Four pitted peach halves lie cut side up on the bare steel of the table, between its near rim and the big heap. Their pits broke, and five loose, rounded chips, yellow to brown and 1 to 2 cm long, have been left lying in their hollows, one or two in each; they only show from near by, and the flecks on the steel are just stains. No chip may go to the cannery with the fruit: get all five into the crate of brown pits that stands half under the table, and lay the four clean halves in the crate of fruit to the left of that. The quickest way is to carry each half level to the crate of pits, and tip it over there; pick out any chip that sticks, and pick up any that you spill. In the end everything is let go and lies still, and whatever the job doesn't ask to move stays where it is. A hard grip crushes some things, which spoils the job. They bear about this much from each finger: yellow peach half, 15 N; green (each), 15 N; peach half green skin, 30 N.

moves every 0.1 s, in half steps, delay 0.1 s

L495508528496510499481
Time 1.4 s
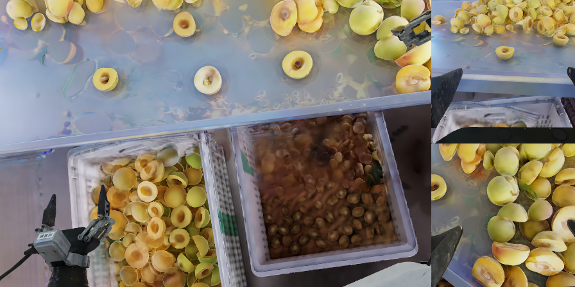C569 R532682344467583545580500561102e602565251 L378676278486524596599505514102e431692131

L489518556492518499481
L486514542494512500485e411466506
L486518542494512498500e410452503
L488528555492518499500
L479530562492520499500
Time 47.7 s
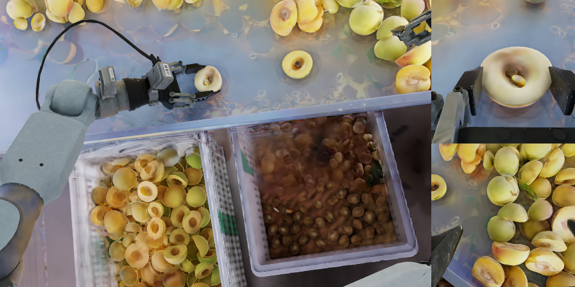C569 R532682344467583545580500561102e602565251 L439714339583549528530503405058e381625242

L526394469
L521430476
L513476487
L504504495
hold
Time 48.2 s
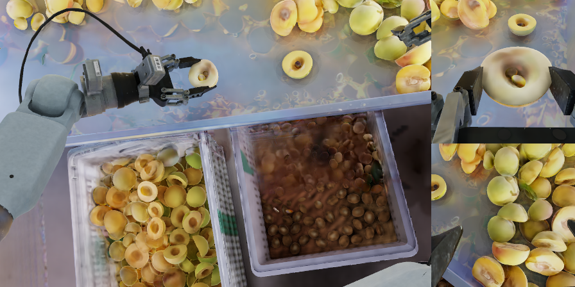C569 R532682344467583545580500561102e602565251 L442699335583548528530504405058e377614235

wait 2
L520498477500492500500
L538494456500486500500
L557490433498486499500
L543492454498494499500
L543492454499494497500
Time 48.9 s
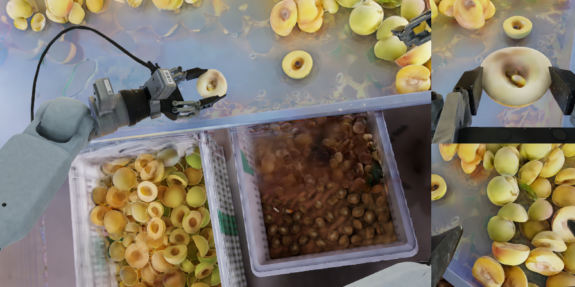C569 R532682344467583545580500561102e602565251 L447698328579549536539504408058e374609226

L541492453500486500500
L554490434498486499500
L543490454
L541496455499494497500
L541504453501486498500
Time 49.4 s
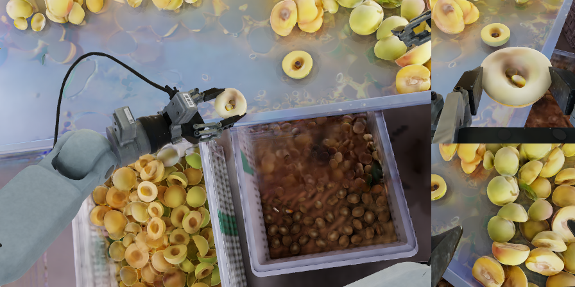C569 R532682344467583545580500561102e602565251 L455697319575549544549504413058e371605216

L556506435499486497500e483508450
L541502453498494499500
L540506459508498501500
L539518460518494504500
L542522451510496501500
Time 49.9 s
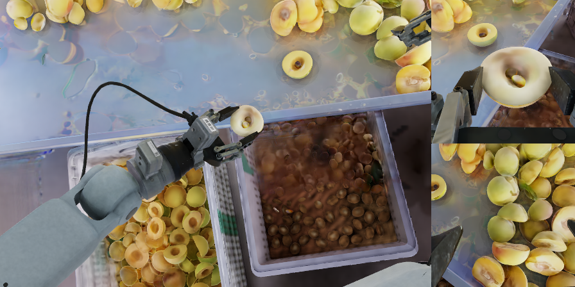C569 R532682344467583545580500561102e602565251 L463699309569548554557509418058e368607209

L539524454515502505500
L533526467528506510500
L533536459530510510500
L529538464528512510500
L526536469528514512500
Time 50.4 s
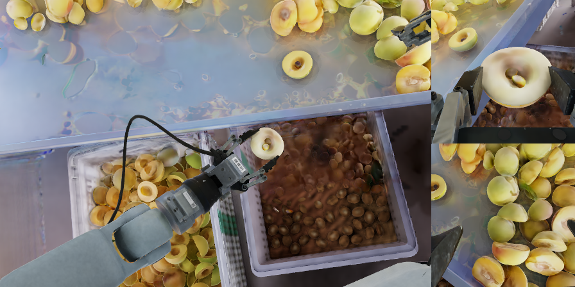C569 R532682344467583545580500561102e602565251 L471705300568540561552532421058e367613209

L522536474530514512500
L517536482530512512500
L514538484529512514500
L512534485531512515500e500546513
L508532488529510514500e499546508
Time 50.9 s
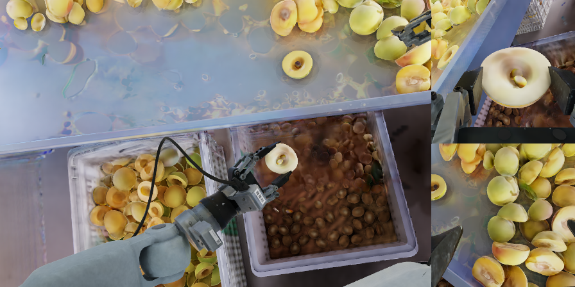C569 R532682344467583545580500561102e602565251 L477713294571531563537559428058e367623215

L501520496516504508500
L503514499516504508500
L505512498522506510500
L506516496520506509500
L503514497524508510500
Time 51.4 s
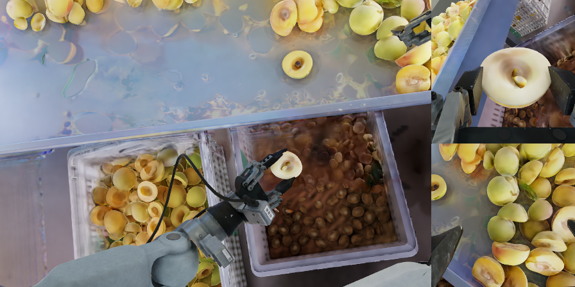C569 R532682344467583545580500561102e602565251 L478717291573526564527575440058e367630217

L503514499532508513500
L501516498533506515500
L503516497533506515500e515518537
L502508501552514539500e517498544
L501508498573520565500
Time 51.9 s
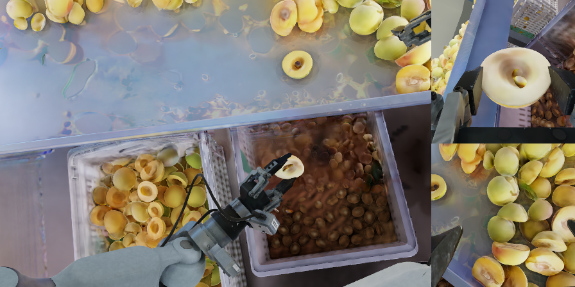C569 R532682344467583545580500561102e602565251 L480720289574517565509593465058e369636222

L497500503581520572500
L499500502582520570500
L499500502582520570500
L497502501581520572500
L498502499581520572500e451550390
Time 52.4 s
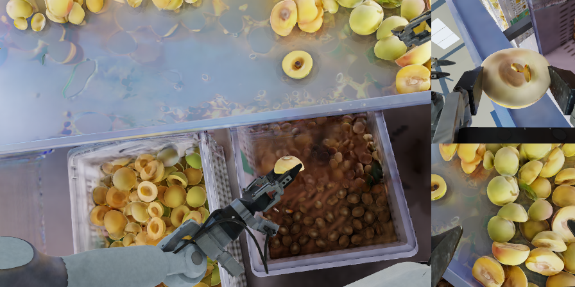C569 R532682344467583545580500561102e602565251 L481723288576518563451579537058e374633231

L487498513594516579500e449558377
L487492519574510561500e470540416
L484490522552504541500e483524445
L488488517528498518500e491512471
L497494508508498503500
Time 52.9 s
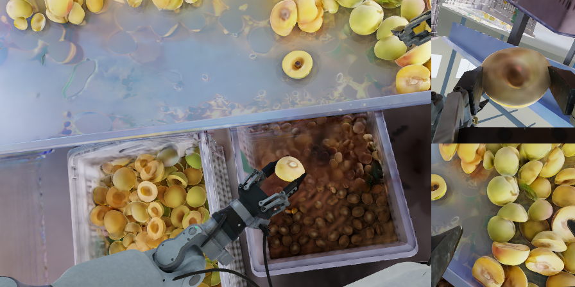C569 R532682344467583545580500561102e602565251 L479725288575519564434532568058e368639217

hold
hold
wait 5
L500498500464492469500
L500498500430484438500
L500496500416480425500e492518461
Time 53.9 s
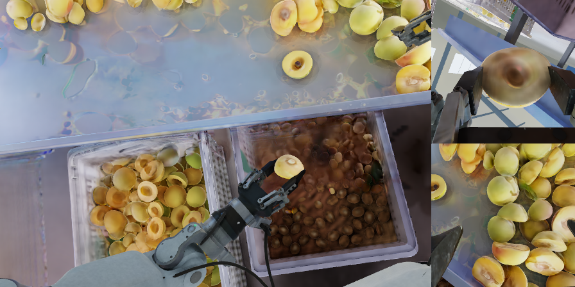C569 R532682344467583545580500561102e602565251 L480724288574519564436549559058e367640215

L500494500413478421500e494516468
L478494501435486450500
L459498497458496479500
L444498504467496491500e491442484
L445502500465496492500e495440490
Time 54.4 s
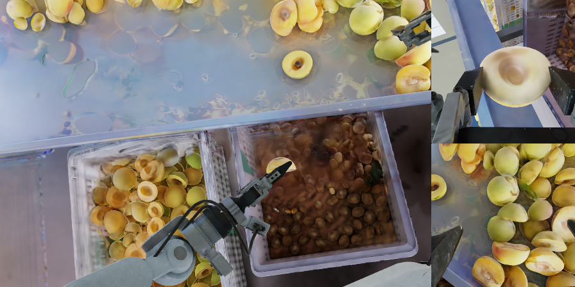C569 R532682344467583545580500561102e602565251 L474723289575524562464593507058e365638207

L446504498464496494500
L441504501464494494500
L441504501464494494500
L439504505466492495500
L439506505465490497500
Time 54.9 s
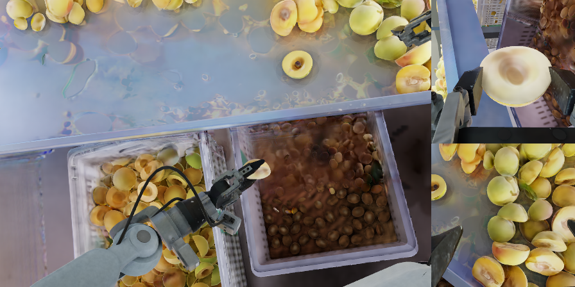C569 R532682344467583545580500561102e602565251 L461724288575539554471592475058e364626202

L440508503465490497500
L440506503465488497500
L438508502465488498500
L439506500466486499500
L438508502466486499500
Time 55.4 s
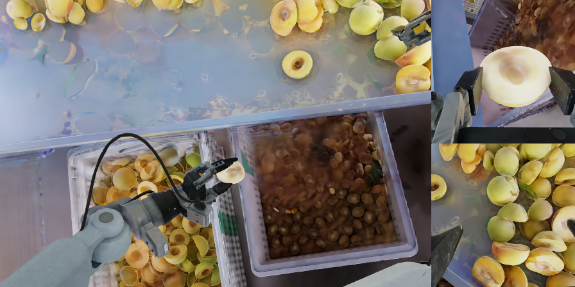C569 R532682344467583545580500561102e602565251 L447727289571553546478579443058e364619199

L441510501466486499500
L440510503468484502500
L440512503468482502500
L441514501468482502500
L439518500467482504500
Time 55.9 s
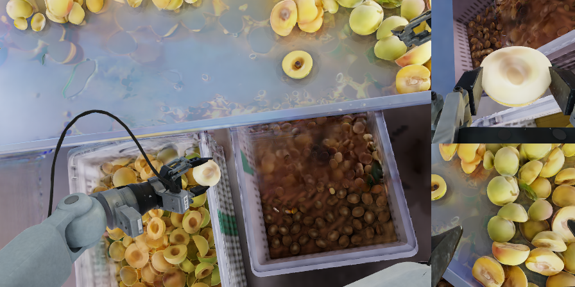C569 R532682344467583545580500561102e602565251 L432730290565566538489558419058e365612202

L439520500469480504500e504492512
L440524503471478505500e502498511
L444524504471478505500
L446530503470478507500
L445534500472476507500
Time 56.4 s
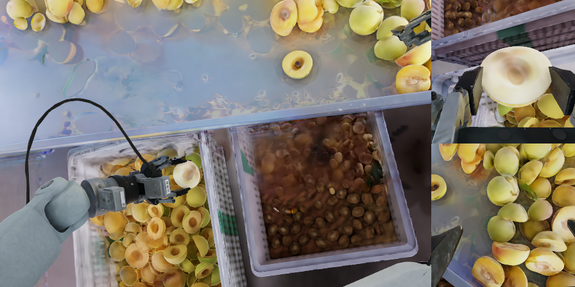C569 R532682344467583545580500561102e602565251 L418736290556577529504533406058e367609207

L448540497472474507500
L452544498472474507500
L458548498473474510500
L461552497475474511500
L467558497480478508500e505530534
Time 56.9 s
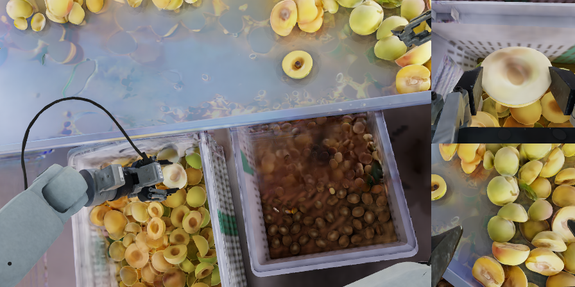C569 R532682344467583545580500561102e602565251 L406747291544587521525510404058e370610217

L468562500485484507500e504538531
L479544499490490505500
L485536501
L487536502
L489538501
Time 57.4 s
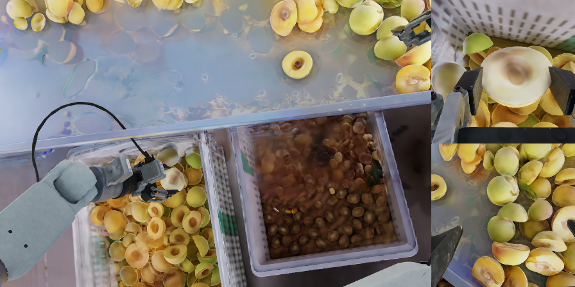C569 R532682344467583545580500561102e602565251 L400760291538591516534502406058e371616223

L490528503
L492522504
L494516504
L495514502
L497514503
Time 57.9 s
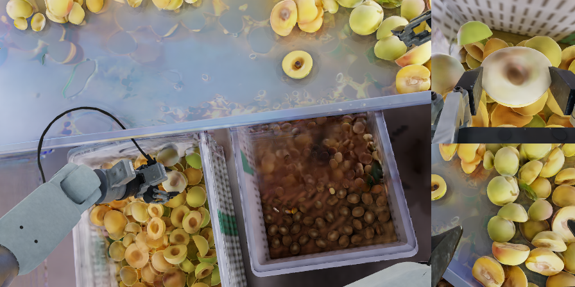C569 R532682344467583545580500561102e602565251 L398766290538591515534502406058e371621226

L497514503
L497510501
L499506504501500498519
L499504504501500498519
L501502503500500500515
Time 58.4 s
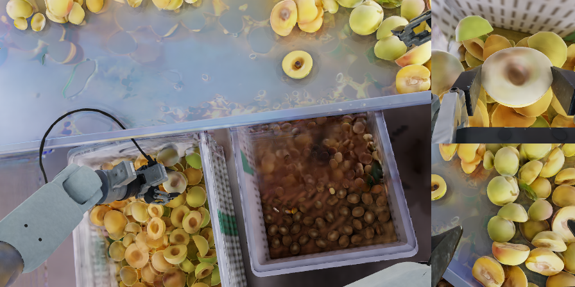C569 R532682344467583545580500561102e602565251 L397769291539591516534502406067e371623227

hold
hold
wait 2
L502468501
L500438500
L499406502
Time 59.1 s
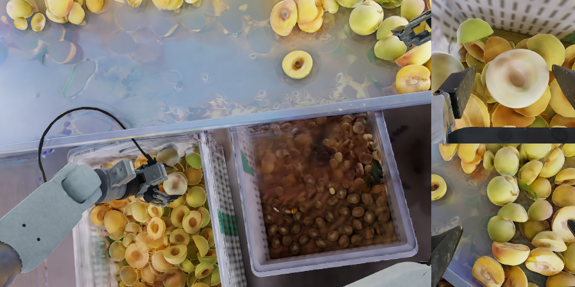C569 R532682344467583545580500561102e602565251 L397765291538591515534502406077e371621225

L503394497
L506388500503500497506
L508388503504498493506
L508390503503494491500e489464427
L511390506504492489500e490472425
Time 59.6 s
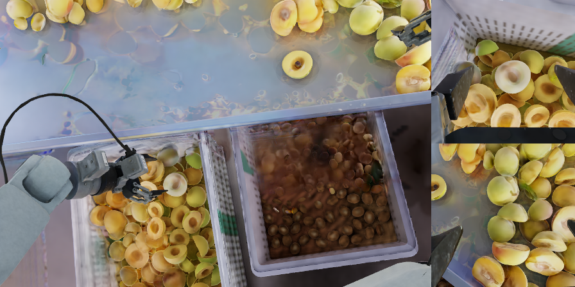C569 R532682344467583545580500561102e602565251 L398739291541590517535502406082e370606213

L518388510506492487500
L523388514508494488500
L530390519508494488500
L536394523506492489500
L553406531506494489500
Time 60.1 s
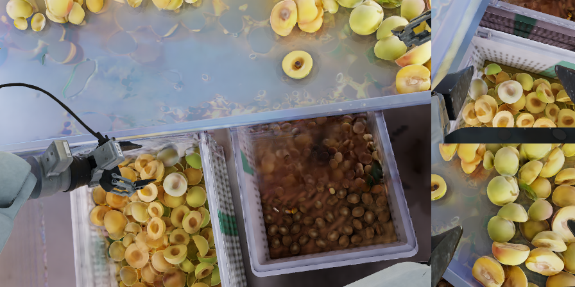C569 R532682344467583545580500561102e602565251 L403711295548584524542502409082e369600198

L565416537508494488500
L567442533506496489500e501498496
L564462535504496493500
L563476532504496493500
L567486532504496493500
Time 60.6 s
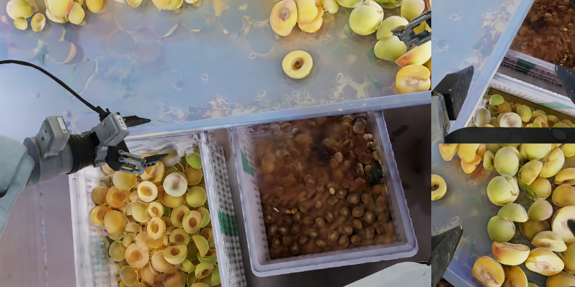C569 R532682344467583545580500561102e602565251 L418695304554578532548503412082e370597196

L567494533503496492500
L567498532503498492500
L565502533504498493500
L565506533504496493500
L567508532503496492500
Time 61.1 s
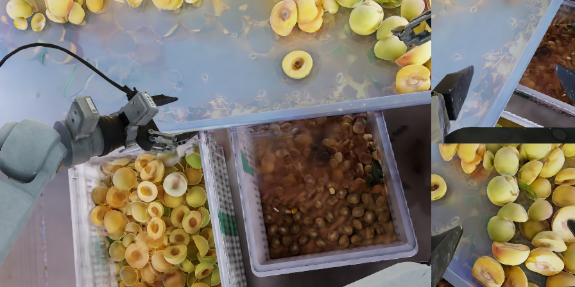C569 R532682344467583545580500561102e602565251 L433693314557573537552504415082e371597204

L567512532503496492500
L567514533504496493500
L567516532504496493500
L567516532504498493500e504526544
L567516532504498493500e505528546
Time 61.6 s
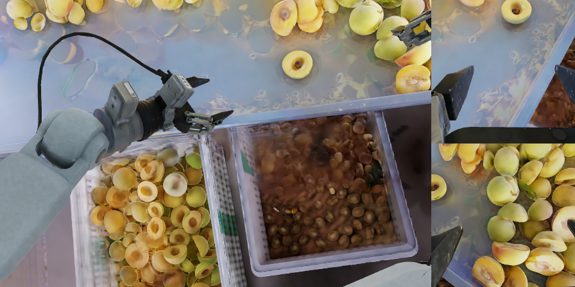C569 R532682344467583545580500561102e602565251 L449696323559568543556504417082e373599215

L565518533505496491500
L565518533505496491500
L565520533503496492500
L559516533504496493500
L536510523504498495500
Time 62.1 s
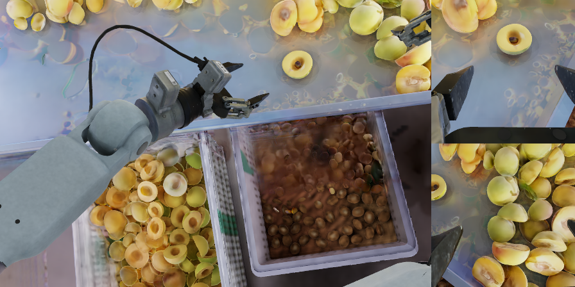C569 R532682344467583545580500561102e602565251 L465700331562563548559503419082e375605227

L526512517
L526508522
L529508520
L522506516503498499500
L514506513
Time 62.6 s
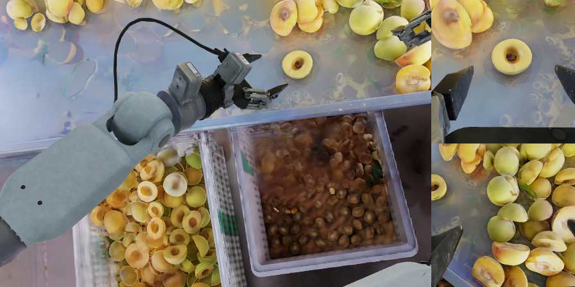C569 R532682344467583545580500561102e602565251 L473702336562561549560503420082e379608234

L514506509
L513504511
L511502512
L511502512
L511502510
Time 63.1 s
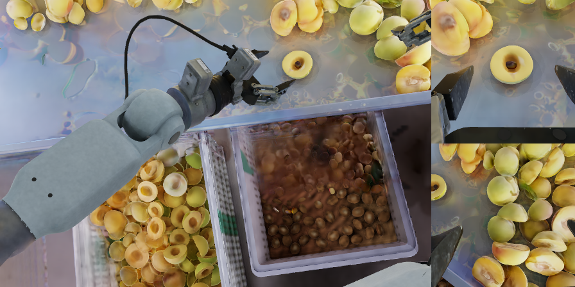C569 R532682344467583545580500561102e602565251 L477703338562561549560504420082e380609237

L506502506
L501500504
L497500503
L497500503
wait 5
L515524512501498498495
L528548522499498497495
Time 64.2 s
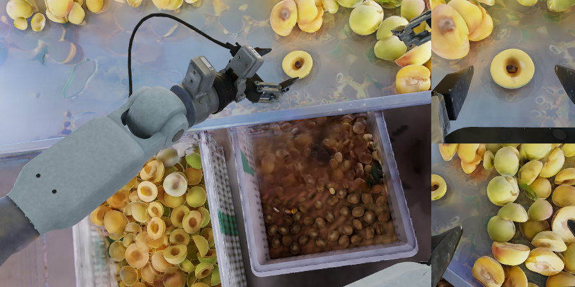C569 R532682344467583545580500561102e602565251 L478704340562560550561504420082e381610240

L536564523496500499493
L522542522500498500495
L512532515500498500493
L511532510500500500493
L508524507500500500493
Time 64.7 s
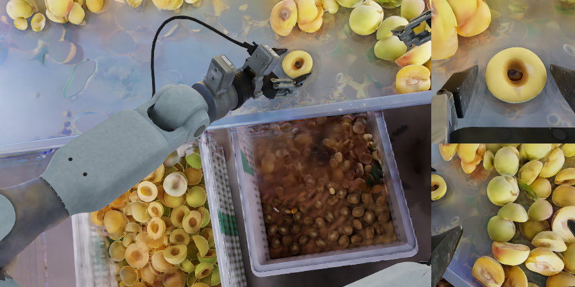C569 R532682344467583545580500561102e602565251 L484715344562560550561502421072e386617247

L501510503499500502493
L497502501499500502493
L500500500500500500493
L500502500500500500493
L500502500500500500493
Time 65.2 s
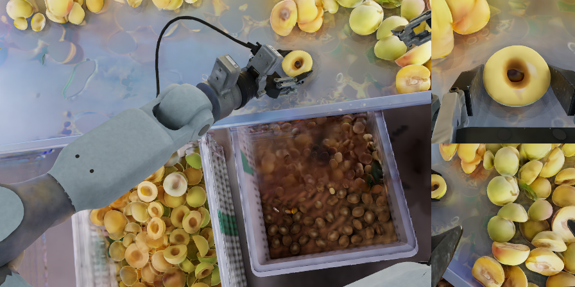C569 R532682344467583545580500561102e602565251 L484717344562560550561502421061e387619249

L498502499500500500493
L500502500500500500493
L500502500500500500493
L500500500500500500493
L500500500500500500493
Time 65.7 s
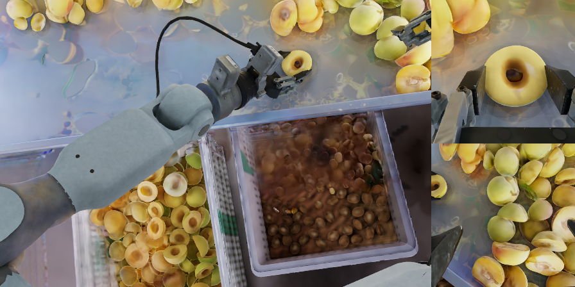C569 R532682344467583545580500561102e602565251 L484717345562560550561502421054e387619249

L500500500500500500495
L500500500500500500495
L499476496500500500506
L498450493
L495412477
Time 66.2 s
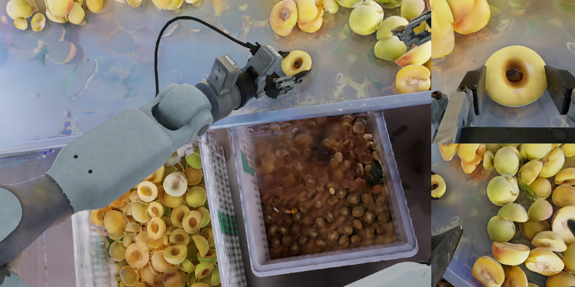C569 R532682344467583545580500561102e602565251 L484715344562560550561502421054e386617247

L496388463
L502424471
L509470486e489494483
L505500491
L503496497
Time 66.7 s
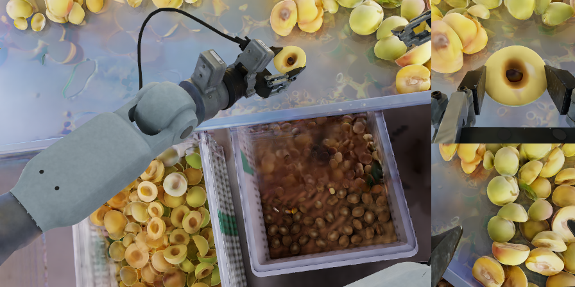C569 R532682344467583545580500561102e602565251 L483700339562560550561503421054e382609240

L503494499
L503496499
hold
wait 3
L497494472
L494488443
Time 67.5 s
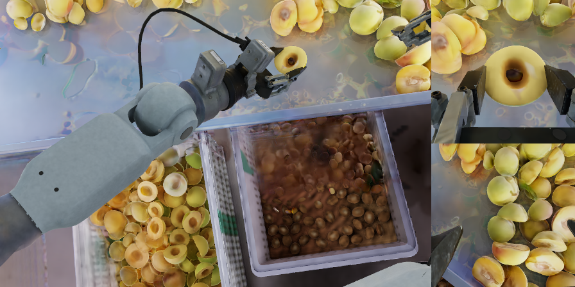C569 R532682344467583545580500561102e602565251 L483699338562560550561503421054e381609239

L495488422
L499494447
L499498447
L494500437
L496500420
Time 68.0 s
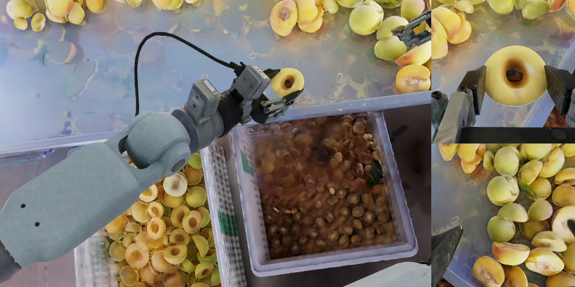C569 R532682344467583545580500561102e602565251 L481697325562560551562503421054e376607229

L502500446
L499510447
L494518439
L495524422500502500500
L500514449
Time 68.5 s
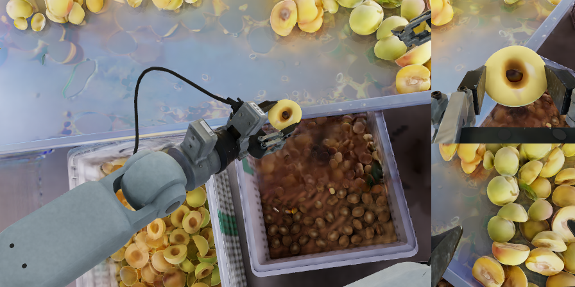C569 R532682344467583545580500561102e602565251 L479698310562560551561504421054e371608219

L501518460512510502500
L498522463526518505500
L497538453525518507500
L500538458527518507500e485538476
L500536462528518505500e486540478
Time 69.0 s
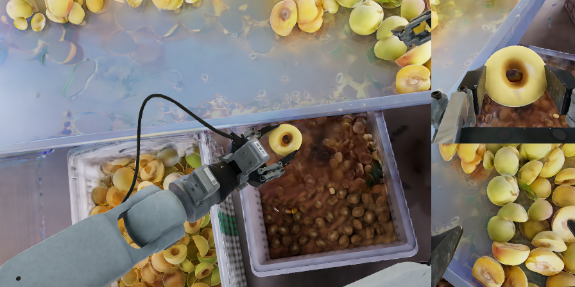C569 R532682344467583545580500561102e602565251 L479703300566553554550522416054e368612212

L497538465528516505500
L496538469529516508500
L495538471529516508500
L494536475529514508500
L493536477531512508500
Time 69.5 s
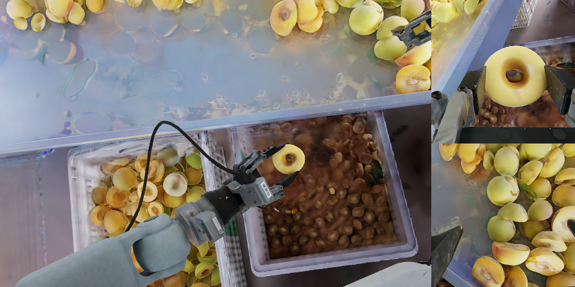C569 R532682344467583545580500561102e602565251 L480709292571542556534550420054e366620209

L493534477531512508500
L493534477531512508500
L493530478531510508500
L494528481529508508500
L494522487517504506500
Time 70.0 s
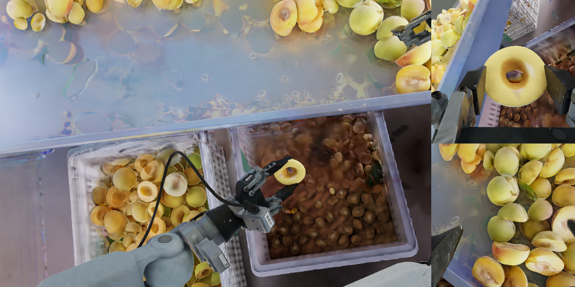C569 R532682344467583545580500561102e602565251 L480714286575529559521574437054e365628209

L493520489517504506500
L497514490523506508500
L495520490518506508500
L497516490523506508500
L497516490530506510500e509518530
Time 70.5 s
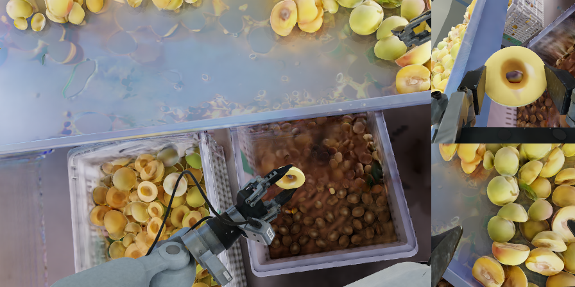C569 R532682344467583545580500561102e602565251 L480716283577522560513587452054e365633210

L497518490534506512500e512518538
L498518489534508512500
L496516492553510535500
L497514497577514560500
L498504499585516567500e515484543
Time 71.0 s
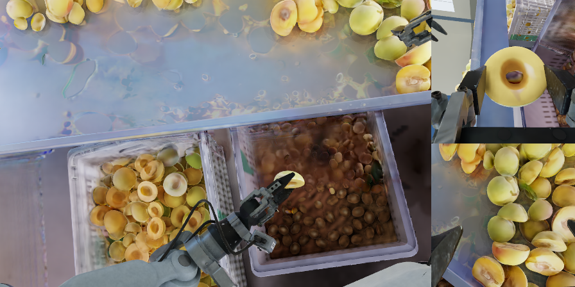C569 R532682344467583545580500561102e602565251 L480719280578513561490599492054e367637215

L496506501584514569500e515480548
L499508497584514569500
L499506497583514566500
L497502503583514566500
L490500511594512572500e477542406
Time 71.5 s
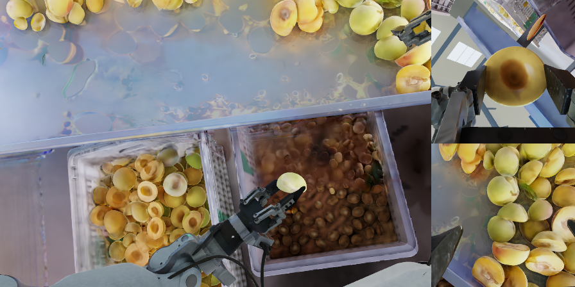C569 R532682344467583545580500561102e602565251 L481722278580515559445558560054e368637217

L491496514569506551500e489528439
L490496511541502529500e493518464
L493498508512498508500
L497504503
L498504499
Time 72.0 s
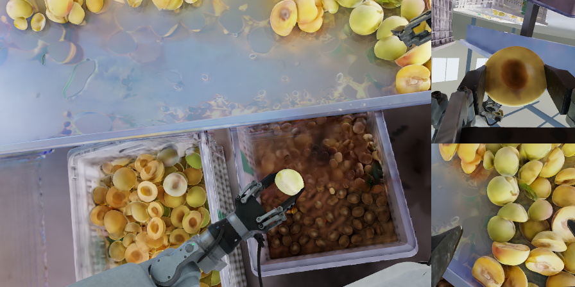C569 R532682344467583545580500561102e602565251 L479722280578515561438517576054e365642207

L498504499
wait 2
L500502500463494473500
L500502500426488443500
L503498497412486430500
L503496497408484424500
L500492500406482421500
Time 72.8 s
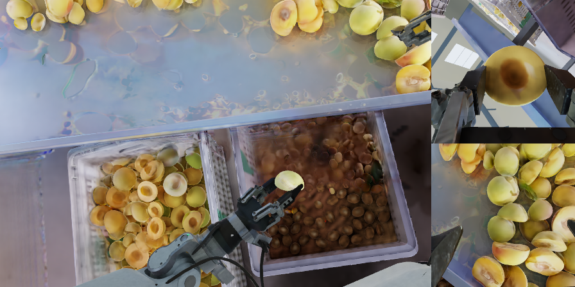C569 R532682344467583545580500561102e602565251 L479723280578516560448569550054e365642207

L500492500410482425500e502494513
L499494502416484431500e503486528
L503498497417488434500
L478504490440482458500
L452508486464478488500e492462474
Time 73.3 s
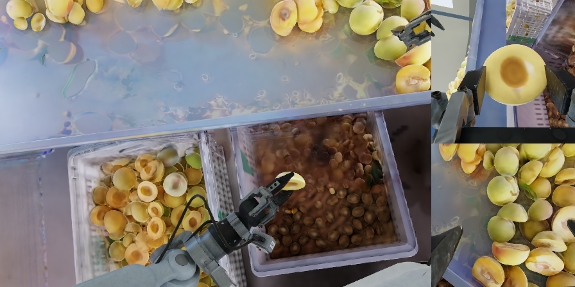C569 R532682344467583545580500561102e602565251 L478720281578514561503597474054e365640206

L446508479472476497500e490452467
L448502478472478495500
L446504479470476494500
L447502482473476493500
L451500481475476492500e499474430
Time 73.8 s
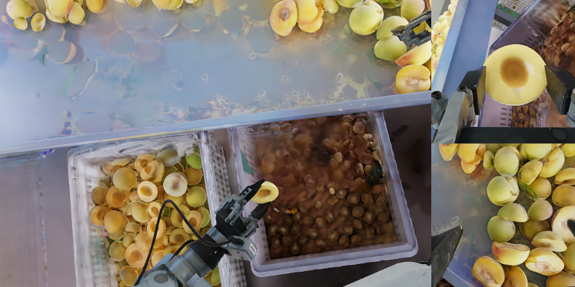C569 R532682344467583545580500561102e602565251 L463723278564528571517585451054e363632193

L450502481474474491500e503476425
L451502481474474491500
L451502483476474490500
L450502485478474490500
L450502485478474490500
